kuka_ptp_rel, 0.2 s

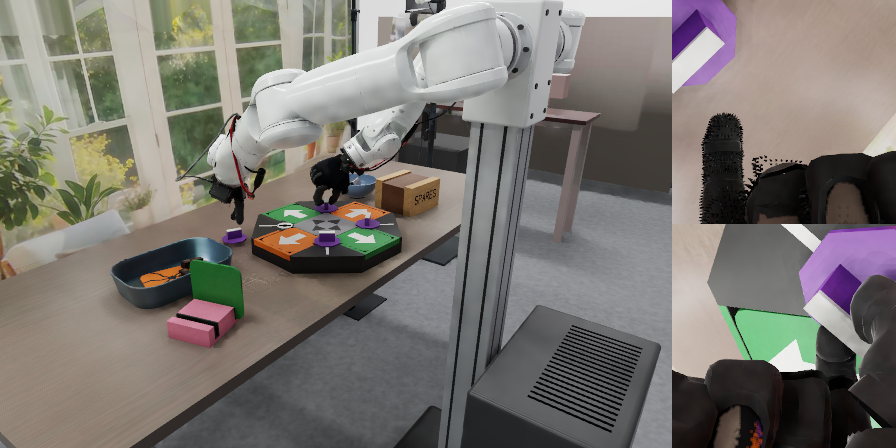R joints 4 -65 -58 -85 -17 16 -15, 505 -97 67, -1 -1 -100, -78 -62 1, 9, tips 0 -144 190, 7 -147 179, 0 -131 118, 8 -123 102, 20 -127 101. L joints 18 -67 15 -46 38 -13 0, 621 134 67, -12 6 -99, 89 -44 -13, 34, tips -34 139 191, -17 173 186, -19 132 96, -3 134 89, 8 132 78. Camera -325 938 550, 56 -73 -38, -79 -61 0

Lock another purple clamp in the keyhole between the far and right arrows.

R: PTP_REL {A1 -0.49, A2 -0.25, A3 0.08, A4 0.57, A5 0.02, A6 -0.05, A7 -0.12}
R: GRIP(0.0)
L: GRIP(36.3)
